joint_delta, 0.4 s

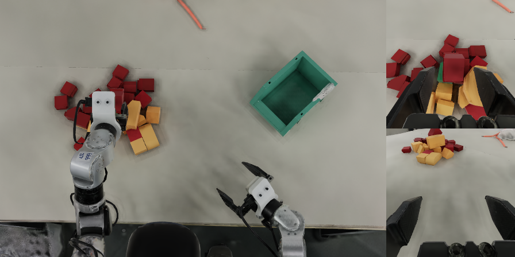R joints 3 -31 -6 -17 22 13 47, 253 -126 56, 63 71 -30, 74 -67 -4, 82. L joints -54 17 12 -6 -28 84 21, 411 160 105, 78 0 -63, 0 -100 0, 49. Camera 45 -40 1227, 27 1 -96, 3 -100 0

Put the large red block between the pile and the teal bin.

L502516466575508417471499
